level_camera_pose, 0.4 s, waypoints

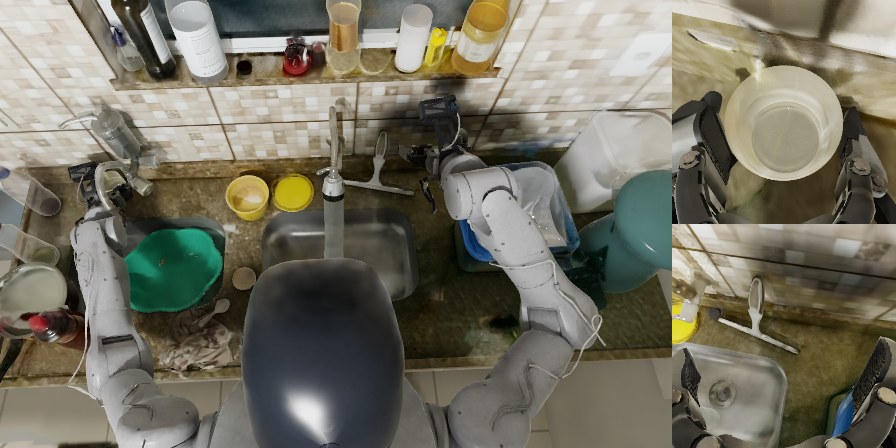R 193 796 533, -18 58 80, 98 1 21, 121. L -609 1082 588, -26 50 83, 95 -1 30, 78. Camera 1247, 0 92 40, 100 0 0
R548699383482558580598501521121 L348771397474550583595499530078

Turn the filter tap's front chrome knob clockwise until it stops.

L354763382471546584595500532075
